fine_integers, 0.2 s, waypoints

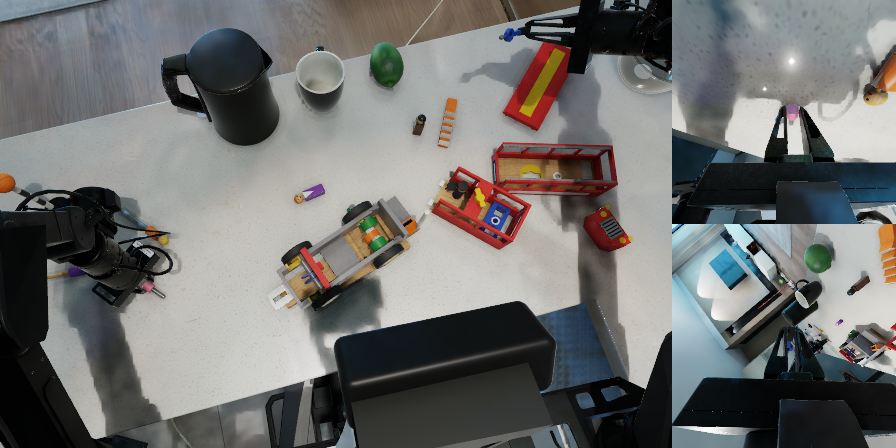R 560 -316 253, 52 75 -42, -67 6 -74, 9. L 337 365 16, -12 -2 -99, 72 -69 -8, 16. Camera 169 52 816, 26 -5 -96, -18 -98 0
55965,-31552,25297,-16327,11566,95,905,33671,36511,1575,-28554,-12163,1830,1551

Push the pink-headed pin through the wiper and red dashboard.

55237,-28710,26519,-16882,10330,204,0,33674,36512,1575,-28553,-12191,1833,0
